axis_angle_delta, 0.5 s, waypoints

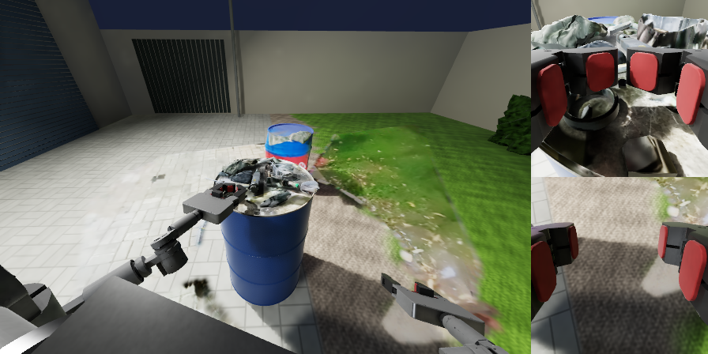R 705 -416 657, 74 -2 -67, -1 -100 2, 106. L 807 394 922, 98 -8 -20, -9 -99 -5, 2. Base. Head 18 33. Camera 127 16 1470, 80 26 -54, 31 -95 0

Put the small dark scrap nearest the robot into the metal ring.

right position: 0.0 0.0 0.0
left position: 0.0 3.3 -1.0; rotation: 0.12 0.90 0.42 1.3; gripper: 0.0
base: 0.0 0.0 0.0
head: -0.2 -0.2
